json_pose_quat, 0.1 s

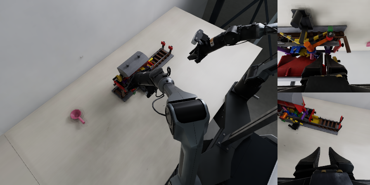R 301 -242 142, 56 13 -82, 23 -97 0, 28. L 455 58 106, 71 -2 -70, 3 100 0, 9. Camera 103 413 797, 34 -40 -85, -76 -65 0
{"right": {"position": [0.301, -0.242, 0.142], "rotation": [0.035, -0.947, -0.109, -0.299], "gripper": 0.028}, "left": {"position": [0.455, 0.058, 0.106], "rotation": [0.388, 0.012, 0.922, -0.006], "gripper": 0.009}}

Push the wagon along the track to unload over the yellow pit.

{"right": {"rotation": [0.036, -0.947, -0.109, -0.299]}, "left": {"position": [0.452, 0.046, 0.106], "rotation": [0.385, 0.017, 0.923, -0.005], "gripper": 0.008}}
